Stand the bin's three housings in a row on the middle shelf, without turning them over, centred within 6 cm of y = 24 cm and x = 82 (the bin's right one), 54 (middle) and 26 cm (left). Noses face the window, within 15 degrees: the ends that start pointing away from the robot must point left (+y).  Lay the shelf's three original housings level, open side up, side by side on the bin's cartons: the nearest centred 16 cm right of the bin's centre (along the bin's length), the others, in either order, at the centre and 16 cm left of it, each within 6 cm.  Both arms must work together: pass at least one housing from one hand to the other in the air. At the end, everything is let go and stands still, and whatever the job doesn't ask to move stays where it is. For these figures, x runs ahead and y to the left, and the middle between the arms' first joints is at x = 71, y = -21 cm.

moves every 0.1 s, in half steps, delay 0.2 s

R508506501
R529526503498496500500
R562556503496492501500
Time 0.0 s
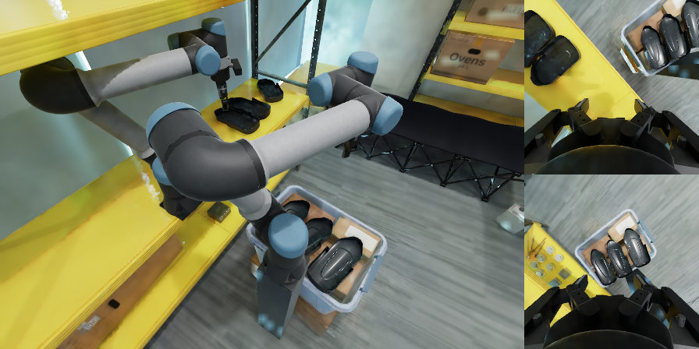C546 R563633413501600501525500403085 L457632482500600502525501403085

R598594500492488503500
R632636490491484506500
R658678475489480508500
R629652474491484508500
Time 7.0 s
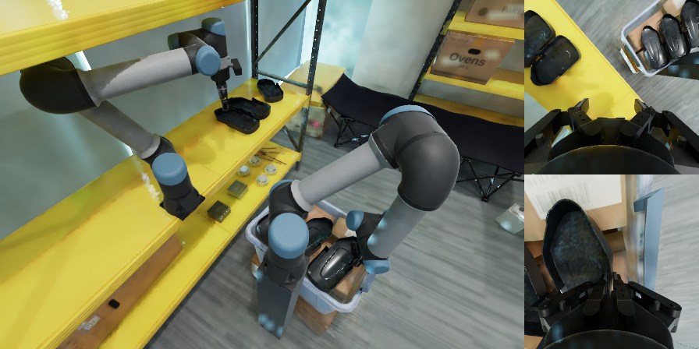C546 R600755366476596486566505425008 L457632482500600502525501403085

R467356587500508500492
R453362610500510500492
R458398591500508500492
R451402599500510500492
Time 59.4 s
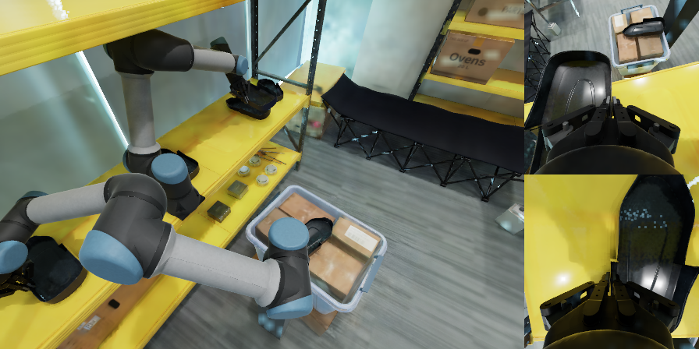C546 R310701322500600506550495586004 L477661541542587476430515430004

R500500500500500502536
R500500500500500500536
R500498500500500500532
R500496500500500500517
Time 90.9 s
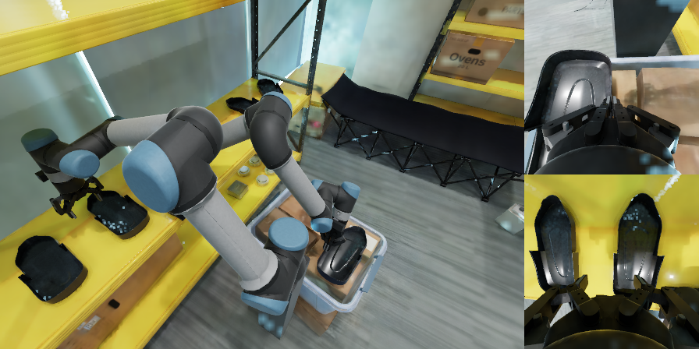C546 R345672378496600494551507586085 L568748379475586455423510563004

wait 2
L500500500
L498502500
L498504498
L498506498502500500496
L497508496
L495510497
L495510497
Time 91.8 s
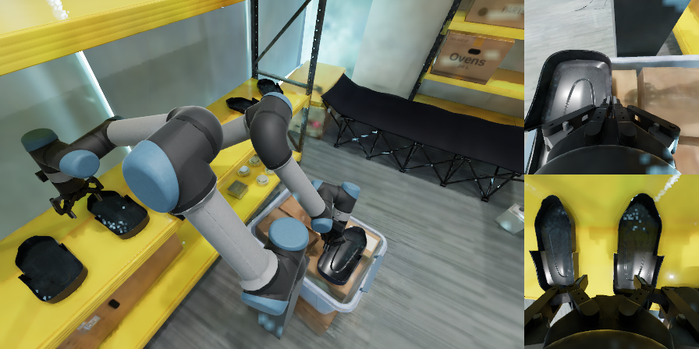C546 R345672378496600494551507586085 L568748378475586455423511563004

L496508499502500502496
L494508499
L494508499504502501496
L493510497
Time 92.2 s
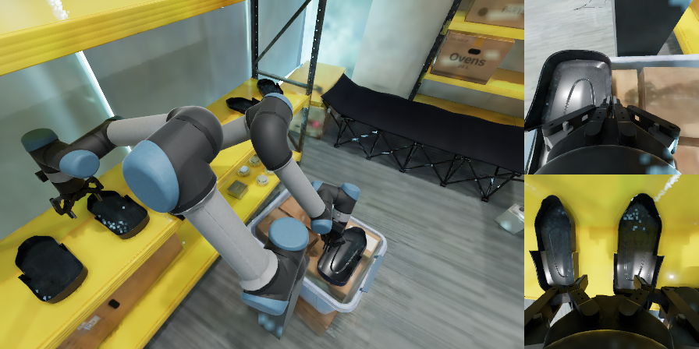C546 R345672378496600494551507586085 L568749378475586456423510563004

L495510497
L495510497
L495510497504500499496
L495510497
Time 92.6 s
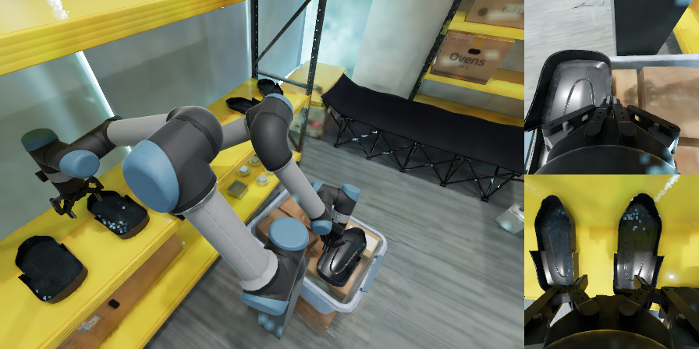C546 R345672378496600494551507586085 L568750378475587457423509564004

L496508499
L496508499
L496508499
L496510501
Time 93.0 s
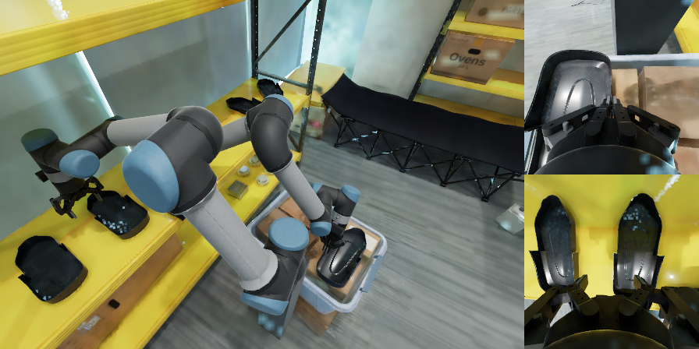C546 R345672378496600494551507586085 L568751377475587458423509564004

L496510501
L496512501
L496510501
L496510501
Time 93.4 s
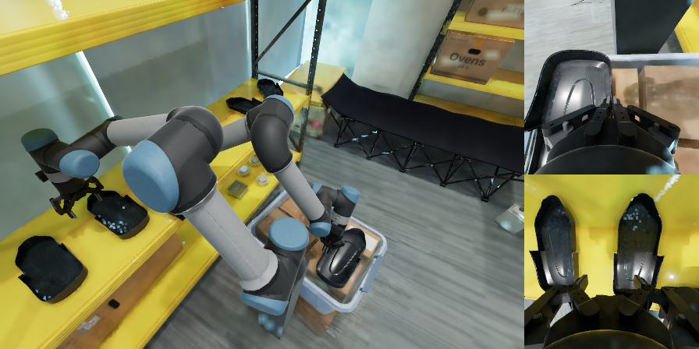C546 R345672378496600494551507586085 L568752377475588458423509564004

L498510500
L498510500
L498510500
L498510500
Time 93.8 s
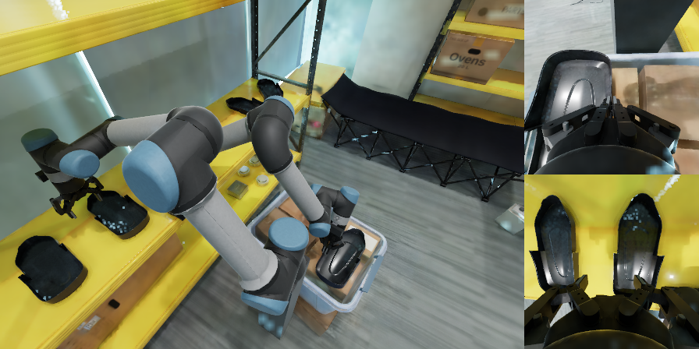C546 R345672378496600494551507586085 L567753377475588458423509564004

L500510500
L500510500
L500508500
L500508500
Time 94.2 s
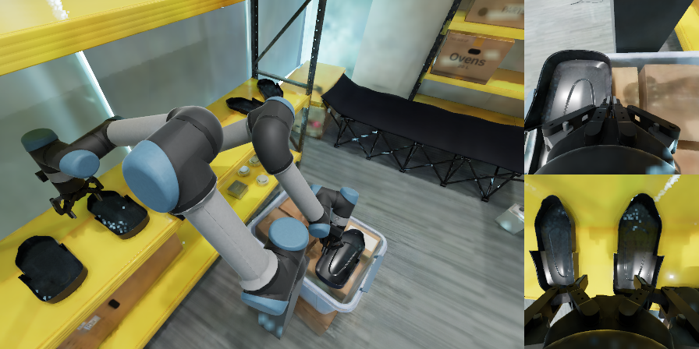C546 R345672378496600494551507586085 L567754377475588458423509564004

L500508500
L500508500
L500508500
L500508500
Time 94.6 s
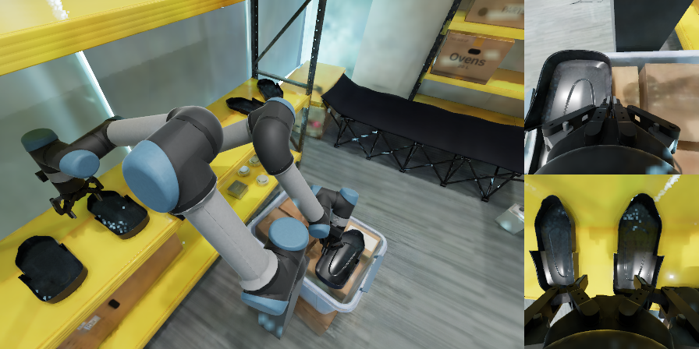C546 R345672378496600494551507586085 L567755377475588458423509564004

L500510500
L500508500
L500508500
L500508500
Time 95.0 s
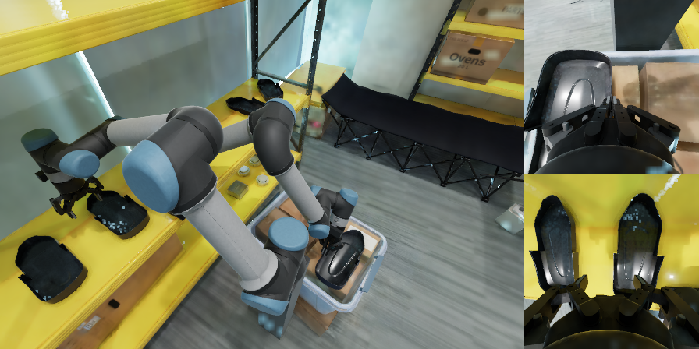C546 R345672378496600494551507586085 L567756377475588458423509564004

L498510500
L498510500
L500500500
L500500500
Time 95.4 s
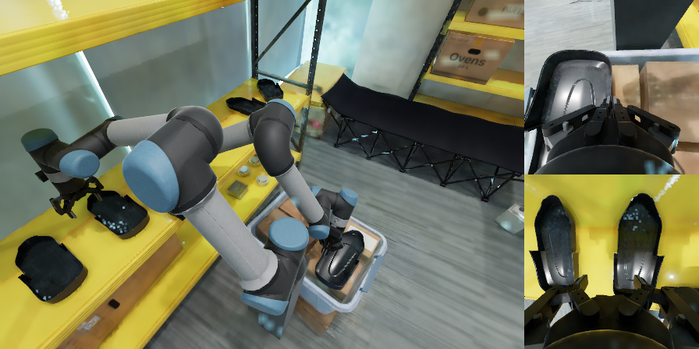C546 R345672378496600494551507586085 L567756377475588458423509564004

L498498500
hold
L498498500500500500536
L498498500500500500536
L498498500500500500536
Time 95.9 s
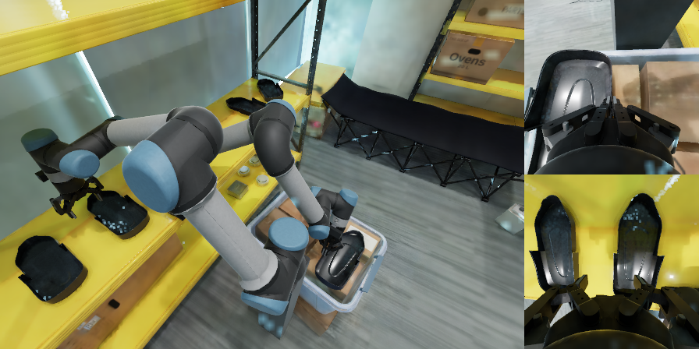C546 R345672378496600494551507586085 L567757377475588458423509564004

L498498500500500500536
L500498500500500500529
L500498500500500500514
hold
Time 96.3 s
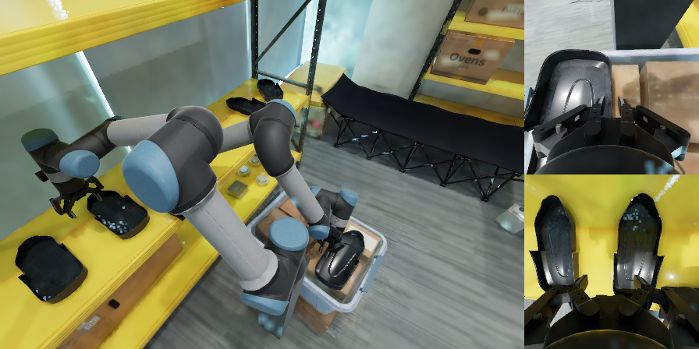C546 R345672378496600494551507586085 L567757377475588458423509564033

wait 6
L500472500
L500446500
L492410522500492500500
L486384543500484500500
L471376575500472500500
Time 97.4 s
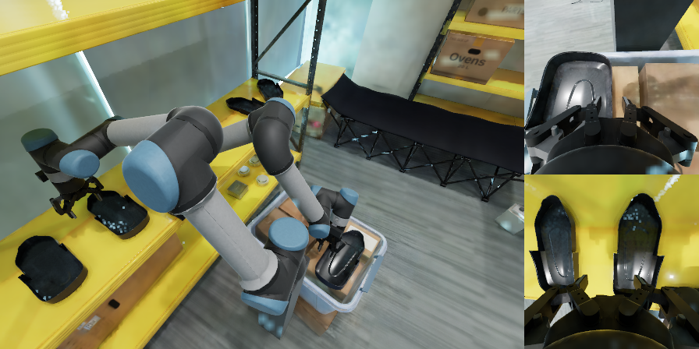C546 R345672378496600494551507586085 L567754377475588458423509564040

L462376601500464500500
L449384619500456500500
L443390631500452500500
L452418602500460500500
